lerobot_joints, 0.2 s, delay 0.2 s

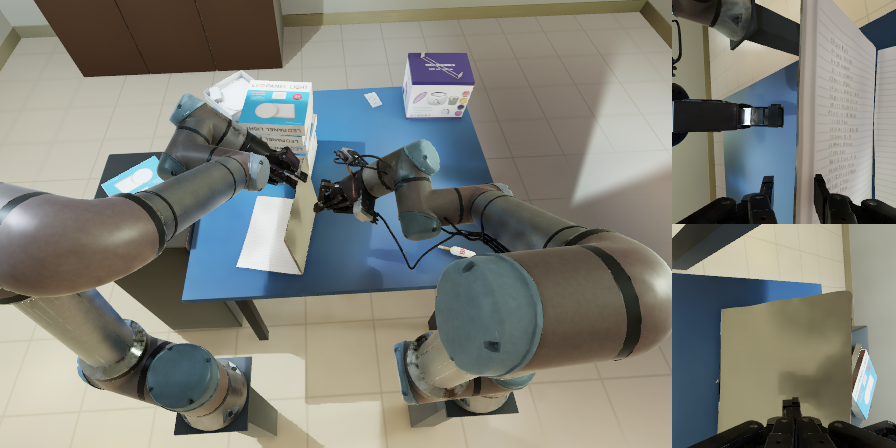R joints 93 -94 135 -144 -44 19, 390 41 183, 13 72 -68, 12 67 74, 0. L joints 72 -82 117 -133 -138 -11, 460 88 206, -13 -73 -67, 11 66 -75, 35. Camera -161 21 974, 53 -2 -85, -6 -100 -1
{"right_j1.pos": 93.2, "right_j2.pos": -94.1, "right_j3.pos": 134.6, "right_j4.pos": -143.9, "right_j5.pos": -44.0, "right_j6.pos": 19.2, "right_grip.pos": 0, "left_j1.pos": 72.1, "left_j2.pos": -82.2, "left_j3.pos": 117.0, "left_j4.pos": -132.6, "left_j5.pos": -137.6, "left_j6.pos": -10.7, "left_grip.pos": 40}

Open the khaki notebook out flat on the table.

{"right_j1.pos": 92.0, "right_j2.pos": -95.0, "right_j3.pos": 135.0, "right_j4.pos": -142.2, "right_j5.pos": -42.9, "right_j6.pos": 17.7, "right_grip.pos": 0, "left_j1.pos": 69.7, "left_j2.pos": -82.2, "left_j3.pos": 117.6, "left_j4.pos": -135.9, "left_j5.pos": -137.0, "left_j6.pos": -14.1, "left_grip.pos": 40}
